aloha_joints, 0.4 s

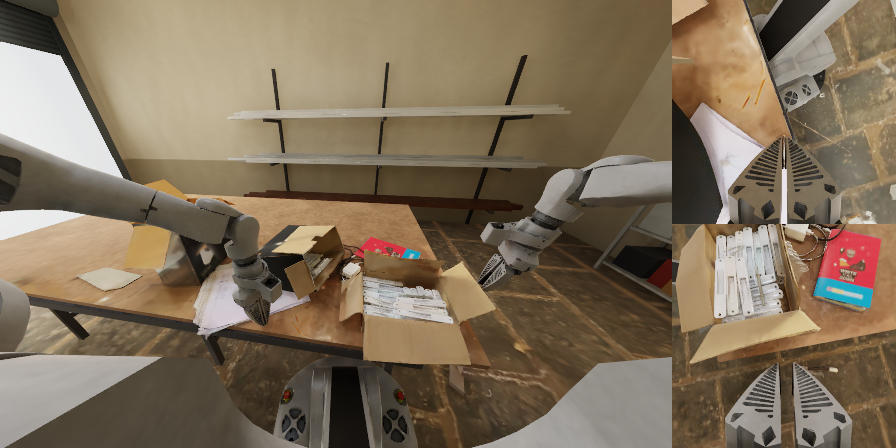R joints 67 -78 -168 -97 30 -22 61, 212 -444 122, 13 18 -98, 94 -33 7, 21. L joints -37 61 147 -125 -13 25 -54, 147 260 27, 0 0 -100, -89 46 0, 4. Base. Camera -243 24 566, 89 1 -45, 1 -100 0
[-0.638, 1.063, 2.561, -2.180, -0.220, 0.444, -0.947, 0.03, 1.175, -1.369, -2.926, -1.698, 0.524, -0.392, 1.069, 0.18, 0.000, 0.000, 0.000]

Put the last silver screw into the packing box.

[-0.661, 1.071, 2.565, -2.191, -0.220, 0.443, -0.960, 0.00, 1.175, -1.369, -2.926, -1.698, 0.524, -0.392, 1.069, 0.18, 0.000, 0.000, 0.000]
